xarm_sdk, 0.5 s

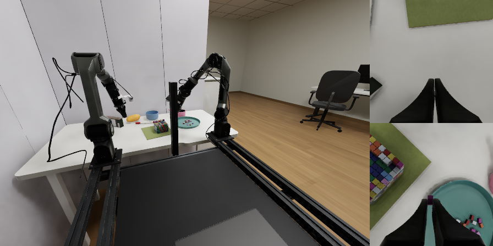R 300 -107 108, 52 19 -83, 68 -68 27, 6. L 315 217 136, -1 -25 -97, -100 -5 3, 0. Camera -613 165 442, 85 -34 -39, -37 -93 0
right.set_servo_cartesian([300.4, -106.7, 108.0, 161.9, -28.8, 54.3])
right.set_gripper_position(53)
left.set_servo_cartesian([314.7, 217.3, 136.0, 178.5, -14.4, -86.9])
left.set_gripper_position(0)

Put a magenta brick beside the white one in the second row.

right.set_servo_cartesian([288.6, -58.1, 107.7, 144.2, -21.4, 72.0])
right.set_gripper_position(26)
left.set_servo_cartesian([314.6, 217.2, 135.9, 178.5, -14.4, -87.0])
